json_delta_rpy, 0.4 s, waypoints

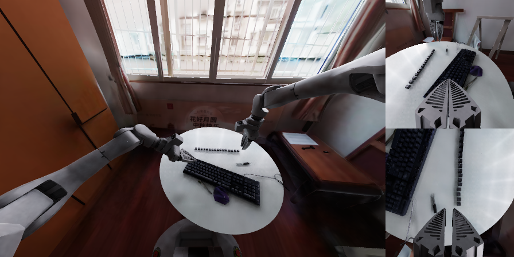R 583 -327 106, 9 -1 -100, 99 -7 9, 21. L 470 15 109, 7 -76 -64, -100 -8 0, 0. Base. Camera 51 26 633, 82 -1 -57, -1 -100 0

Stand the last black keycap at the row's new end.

{"right": {"position": {"x": 0.5, "y": -2.2, "z": -0.1}, "rotation": {"roll": -0.1, "pitch": -0.1, "yaw": -0.1}, "grip": 0.17}, "left": {"position": {"x": -0.5, "y": -0.5, "z": 0.5}}, "base": {"forward": -0.2, "left": 0.0, "turn_left": 0.0}}
